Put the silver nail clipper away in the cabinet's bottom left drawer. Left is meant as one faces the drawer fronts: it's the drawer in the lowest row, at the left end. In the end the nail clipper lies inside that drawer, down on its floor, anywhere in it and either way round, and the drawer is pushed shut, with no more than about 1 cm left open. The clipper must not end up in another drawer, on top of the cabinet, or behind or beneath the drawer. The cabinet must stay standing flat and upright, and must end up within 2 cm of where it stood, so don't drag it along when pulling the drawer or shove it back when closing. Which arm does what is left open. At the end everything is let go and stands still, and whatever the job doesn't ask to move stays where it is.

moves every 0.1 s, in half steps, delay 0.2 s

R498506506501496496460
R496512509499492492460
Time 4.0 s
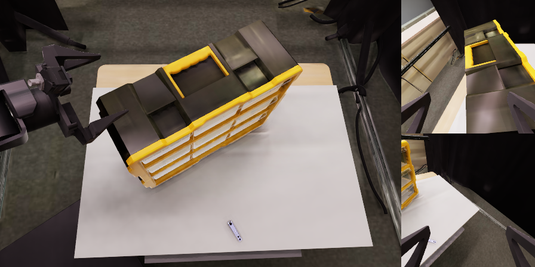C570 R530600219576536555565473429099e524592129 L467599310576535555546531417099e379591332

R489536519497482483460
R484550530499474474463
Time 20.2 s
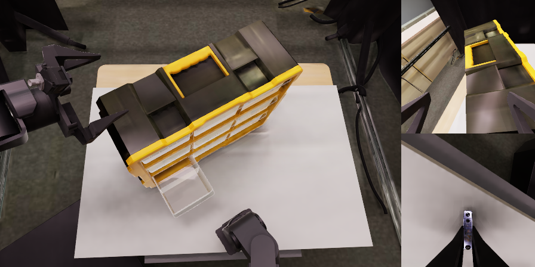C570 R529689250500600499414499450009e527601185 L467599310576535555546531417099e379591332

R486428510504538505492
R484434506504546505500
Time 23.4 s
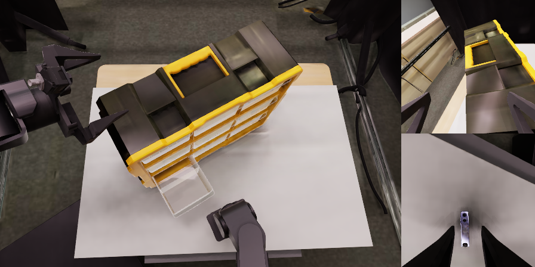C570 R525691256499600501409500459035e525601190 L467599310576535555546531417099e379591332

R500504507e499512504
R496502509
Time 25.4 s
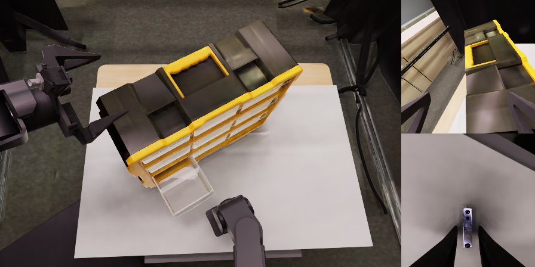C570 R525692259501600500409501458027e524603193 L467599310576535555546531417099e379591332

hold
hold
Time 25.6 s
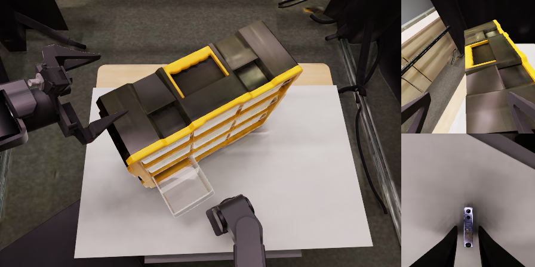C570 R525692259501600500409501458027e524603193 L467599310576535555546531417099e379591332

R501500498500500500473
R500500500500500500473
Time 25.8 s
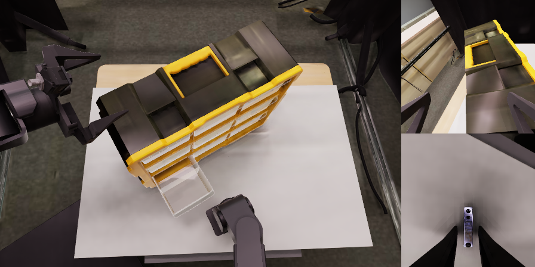C570 R525692259501600500409501458020e524603193 L467599310576535555546531417099e379591332

R501500498500500500487
R501500498500500500492
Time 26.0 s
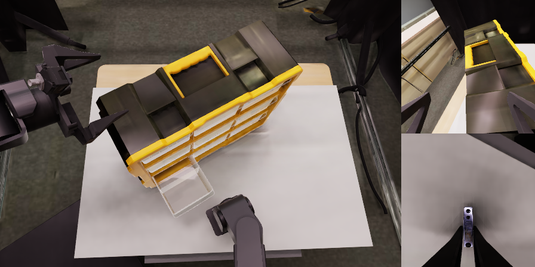C570 R525692259501600500409501458010e524603193 L467599310576535555546531417099e379591332

R501500498500500500492
R501500498500500500492
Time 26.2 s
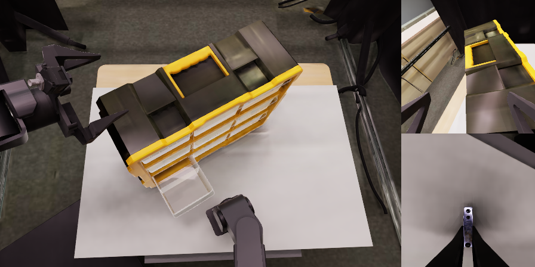C570 R524692259500600500409500458010e524603193 L467599310576535555546531417099e379591332

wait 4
R501492498
R502484497
R501462498500506500492
R501444498502512501492
R500420503504526501492
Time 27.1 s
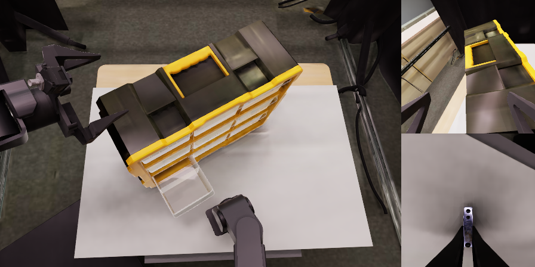C570 R523691259499600498408498460010e524602193 L467599310576535555546531417099e379591332

R503410502504540501492
R492414504505544503492
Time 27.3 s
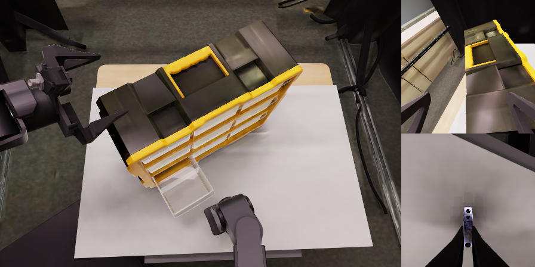C570 R523685259498600499405498469010e525599191 L467599310576535555546531417099e379591332

R485418507504548505492
R484420506504550505492e494436488
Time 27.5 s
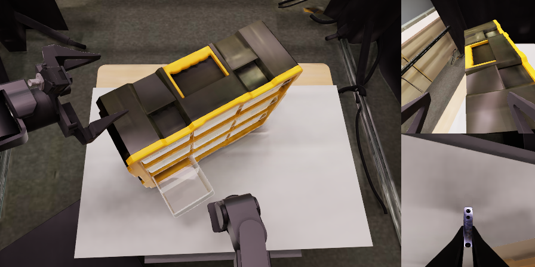C570 R523677260496600500401496487010e525596188 L467599310576535555546531417099e379591332

R485418507505550503492e491430491
R484432506500548497492
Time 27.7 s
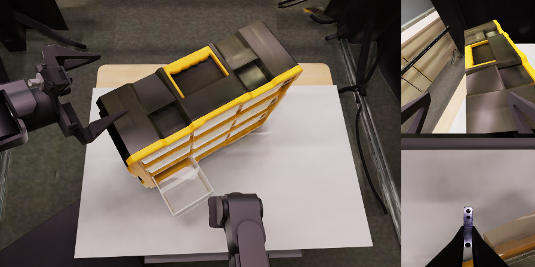C570 R520670262491600503401491509010e525591187 L467599310576535555546531417099e379591332

R462454512502548504492
R441474521504546505492
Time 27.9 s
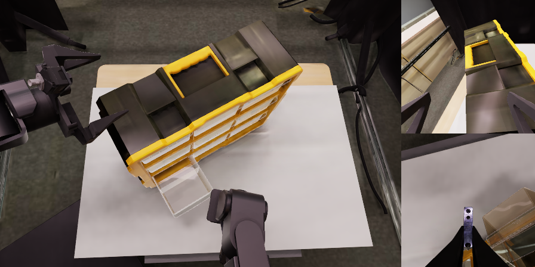C570 R522662262494600505405493530010e525586187 L467599310576535555546531417099e379591332

R425486533504544505492e485494541
R413494539503544507492e483506552
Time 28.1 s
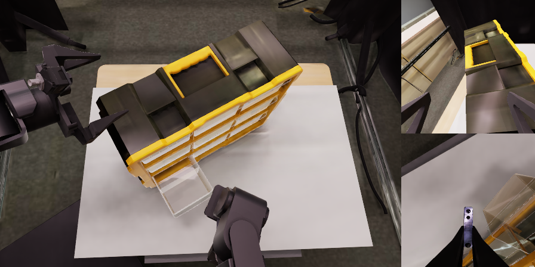C570 R519660262494600507414491550010e524585188 L467599310576535555546531417099e379591332

R417498537501544506492
R424500534503540507492
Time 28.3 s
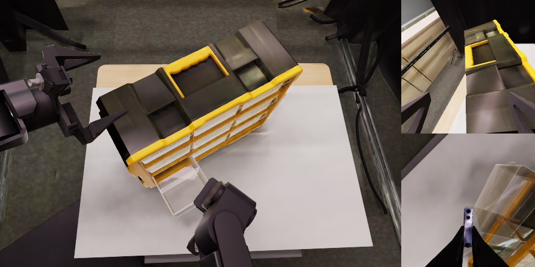C570 R510659267494599510429488569010e522586193 L467599310576535555546531417099e379591332

R430508529501534508492
R447502523503522507492
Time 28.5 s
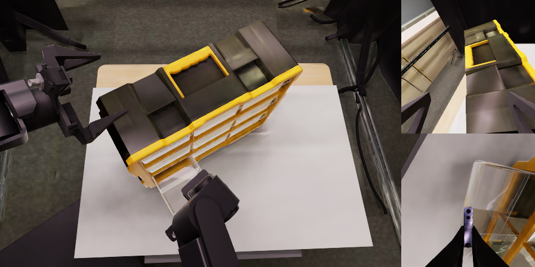C570 R504660270494599512441487580010e521591197 L467599310576535555546531417099e379591332

R463498518504512505492
R483496507502506501492e497502508
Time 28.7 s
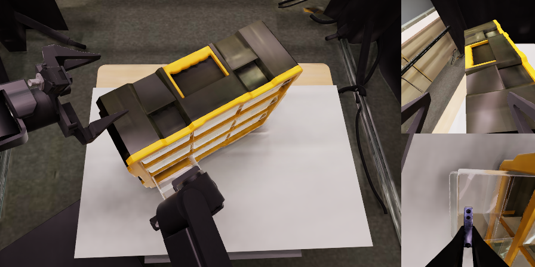C570 R500660272493599513446485583010e521595199 L467599310576535555546531417099e379591332

R488498503e497490505
R500494503
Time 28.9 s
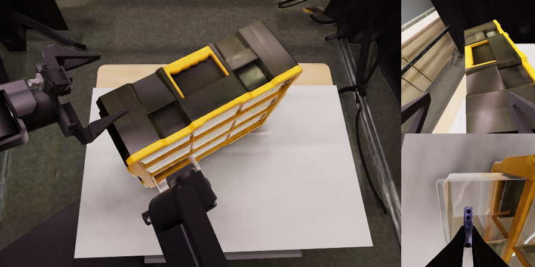C570 R497661272490599514450483585010e521597200 L467599310576535555546531417099e379591332

R503496502
R503494502
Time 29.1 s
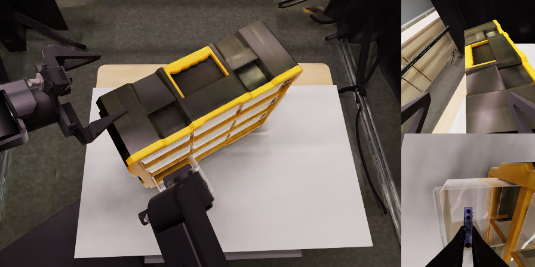C570 R497661272490599514450483585010e521597200 L467599310576535555546531417099e379591332

R503494502
R502496501
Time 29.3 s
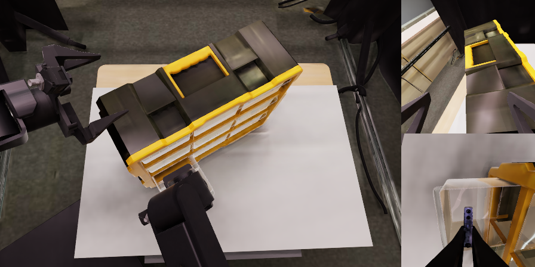C570 R497661272491599513449484585010e521597200 L467599310576535555546531417099e379591332

hold
hold
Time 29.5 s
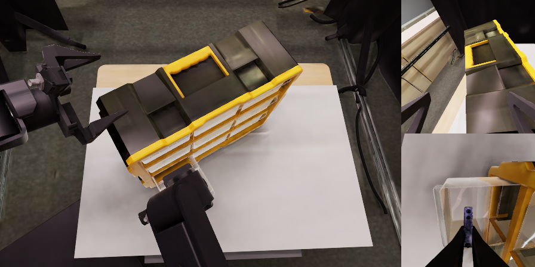C570 R497660272491599514449484584010e521596200 L467599310576535555546531417099e379591332

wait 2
R500506503
R499516504
R498540506
R496560509
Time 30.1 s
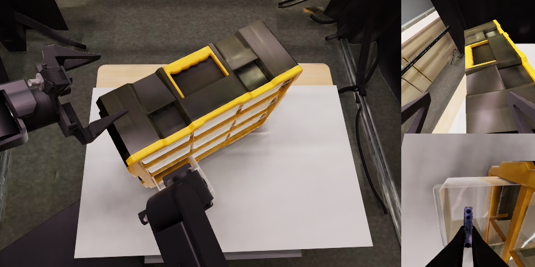C570 R497661273492599514449484584010e520596201 L467599310576535555546531417099e379591332

R489582505e494536515
R488588503e492536519
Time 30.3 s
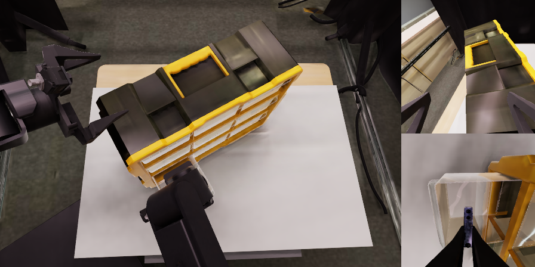C570 R498664275494599515448484584009e520598202 L467599310576535555546531417099e379591332

R497566500
R497556500
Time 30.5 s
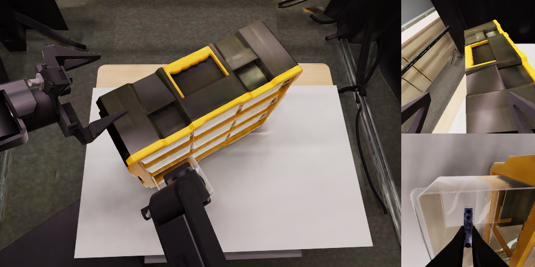C570 R496672275493599515448484584009e519601204 L467599310576535555546531417099e379591332

R496538499
R494526498
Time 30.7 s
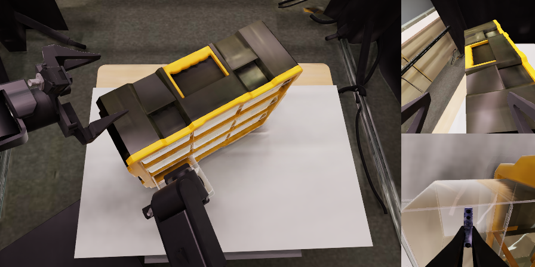C570 R497677276493599514449484584009e519604205 L467599310576535555546531417099e379591332

R496514499
R497512498e499498502
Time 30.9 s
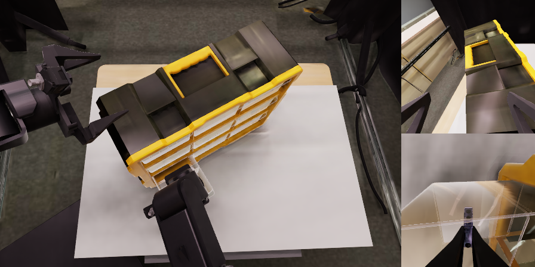C570 R496678276493599514449484584009e518605205 L467599310576535555546531417099e379591332

R495512497e499498502
R496510495
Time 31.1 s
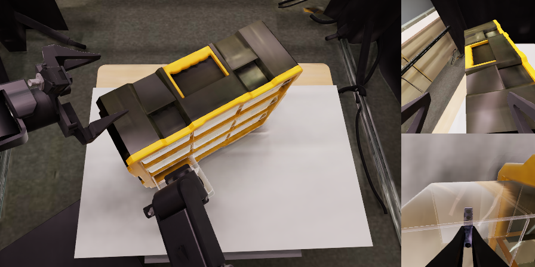C570 R496679276493599515449484584009e518605205 L467599310576535555546531417099e379591332

hold
hold
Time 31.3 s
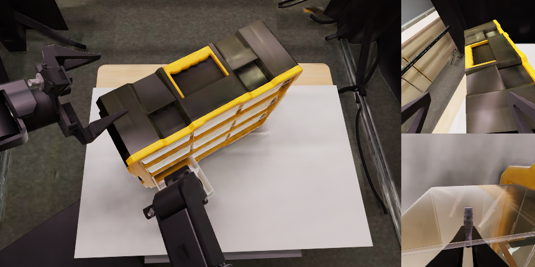C570 R496680276492599514449485584009e518605206 L467599310576535555546531417099e379591332

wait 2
R498500499500500503514
R498500499500500503512
R500500497500500500509
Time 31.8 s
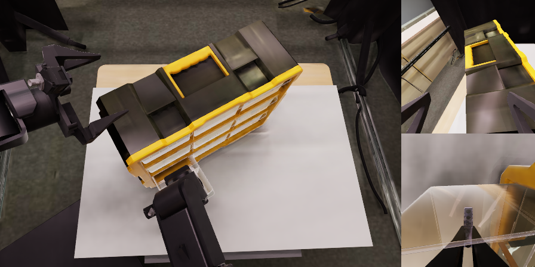C570 R496680276492599514449484584010e518605206 L467599310576535555546531417099e379591332

hold
hold
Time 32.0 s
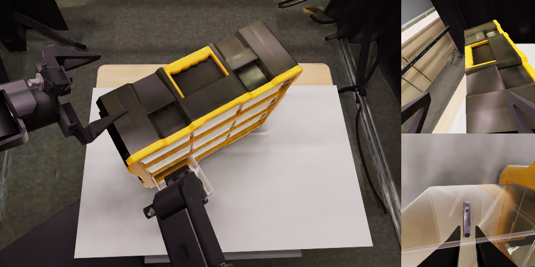C570 R496680276492599514449484584019e518605206 L467599310576535555546531417099e379591332

hold
R502488497
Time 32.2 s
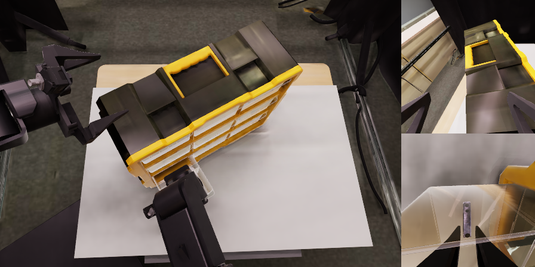C570 R496680276492599514449484584019e518605206 L467599310576535555546531417099e379591332

R503476495
R507444493
R509412491
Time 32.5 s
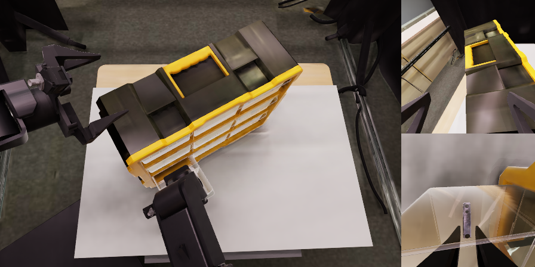C570 R495680275491599513449484585019e518604206 L467599310576535555546531417099e379591332

R522396483509500501500e517416456
R528400471514502505500e523420433
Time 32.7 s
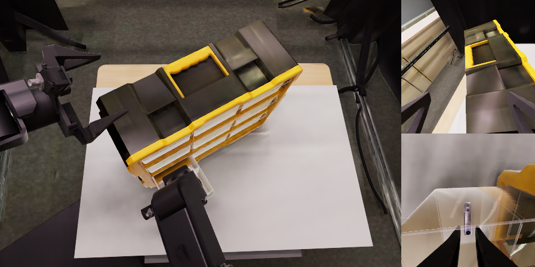C570 R495673275491599512448485584019e519599204 L467599310576535555546531417099e379591332

R552432448526502509500
R552462431536502518500
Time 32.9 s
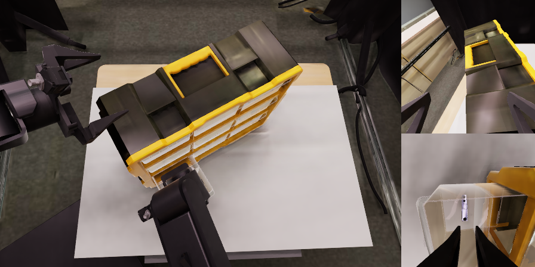C570 R497662273488598517449480584019e521592198 L467599310576535555546531417099e379591332

R550504420541502525500
R536536425544500529500
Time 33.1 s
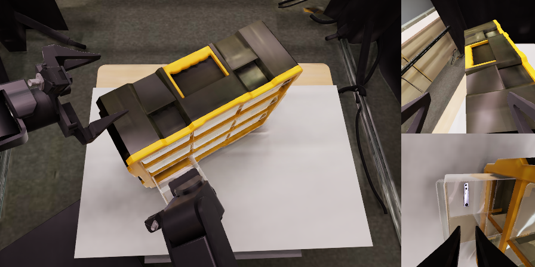C570 R504656266481592534452461578019e527593181 L467599310576535555546531417099e379591332

R516572447541500529500
R506590467540502526500
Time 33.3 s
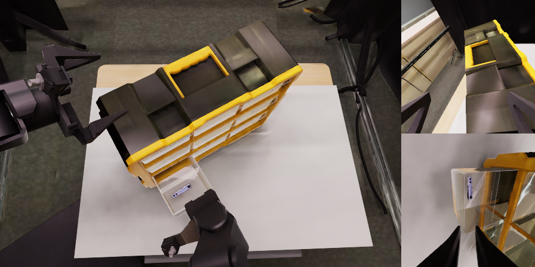C570 R507659262474585546455447572019e529599169 L467599310576535555546531417099e379591332

R495586494529502521500e496580458
R493574507520504517500e494560491
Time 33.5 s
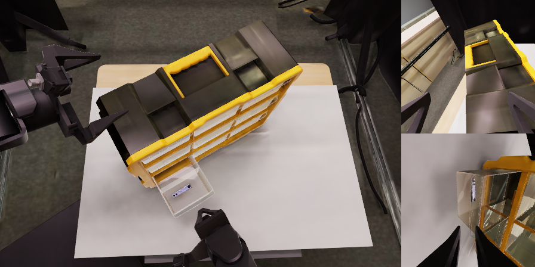C570 R506669259463571560462429560019e530611158 L467599310576535555546531417099e379591332

R494542530510504507500
R484526543
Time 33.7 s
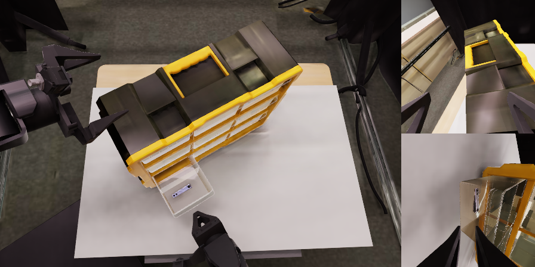C570 R505673260461565565464424555019e530615157 L467599310576535555546531417099e379591332

R460510563
R451500573
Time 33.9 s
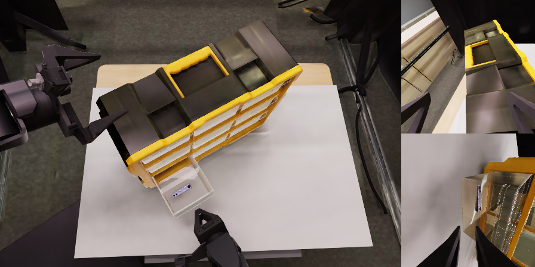C570 R505676263462565566466424556019e529617160 L467599310576535555546531417099e379591332

R452498574
R451498576
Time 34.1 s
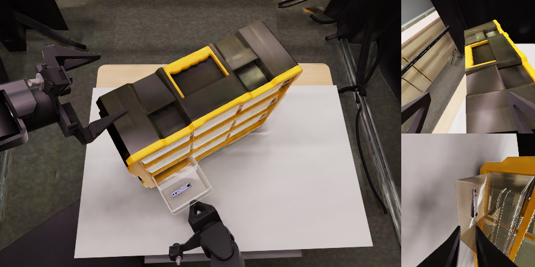C570 R499676271462565566466424555019e529619168 L467599310576535555546531417099e379591332

R455500571
R459500564
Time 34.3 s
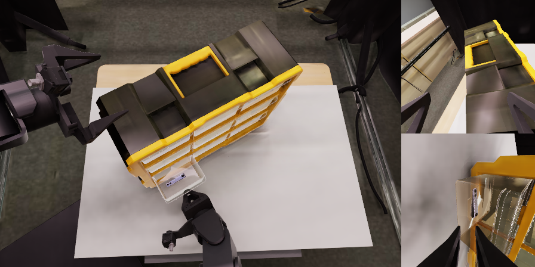C570 R496676277462565566466424555019e528620174 L467599310576535555546531417099e379591332

R469500547
R477500535
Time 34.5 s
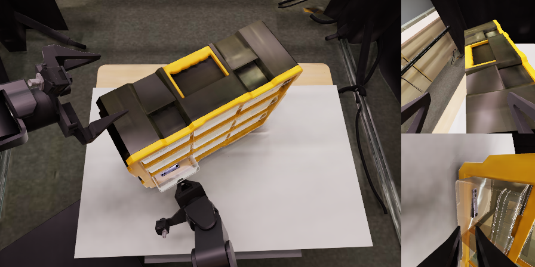C570 R493676283461565566466424555019e527621180 L467599310576535555546531417099e379591332

R485500521e494496523
R488500516e496496517
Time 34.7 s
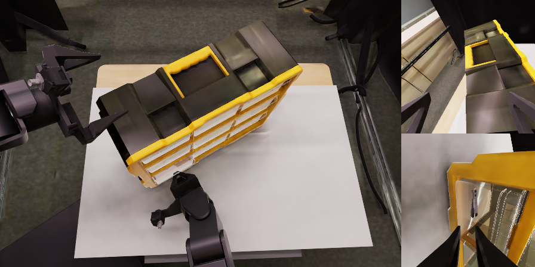C570 R491676286461565566466424555019e526621183 L467599310576535555546531417099e379591332

R493502507
R495502504
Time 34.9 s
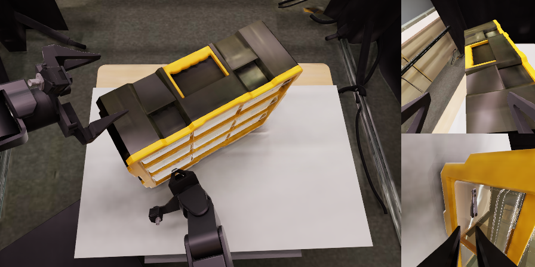C570 R490676287461564566467423555019e525621184 L467599310576535555546531417099e379591332

R495502504
R495502504
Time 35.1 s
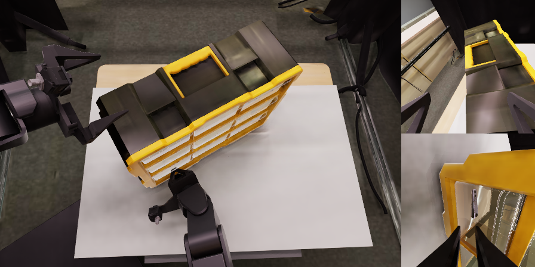C570 R490676287461564566467423555019e525621185 L467599310576535555546531417099e379591332

R495502504
R496502502
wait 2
